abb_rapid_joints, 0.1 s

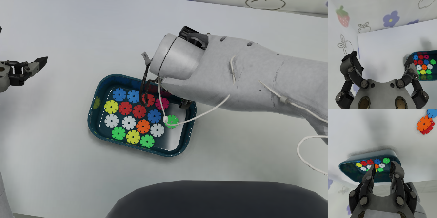R joints 21 -92 -45 -78 117 50 -3, 406 10 104, 4 2 -100, -40 -92 -4, 41. L joints 83 -84 -117 -118 61 -35 -69, 458 347 219, 79 -21 -57, -27 -96 -2, 121. Camera 187 30 1020, 19 1 -98, 5 -100 0
T_ROB_R: MoveAbsJ [20.6,-92.2,-44.6,-77.8,116.8,49.8,-3.3], vmax, fine, tool0;
T_ROB_R: g_MoveTo 40.5;
T_ROB_L: MoveAbsJ [83.0,-84.2,-117.1,-117.6,61.4,-34.7,-69.5], vmax, fine, tool0;
T_ROB_L: g_MoveTo 120.6;

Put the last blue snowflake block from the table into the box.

T_ROB_R: MoveAbsJ [24.0,-90.6,-50.9,-77.8,108.3,46.2,10.6], vmax, fine, tool0;
